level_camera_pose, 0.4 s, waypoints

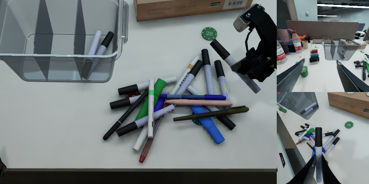R 213 712 407, -59 79 17, 64 33 70, 15. L -294 669 256, 3 1 100, 100 0 -3, 88. Camera 847, 1 90 44, 100 -2 0
R553678352441579517564533570015 L426667314503501600600500497088

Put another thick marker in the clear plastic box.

R521655362438573530576546545000
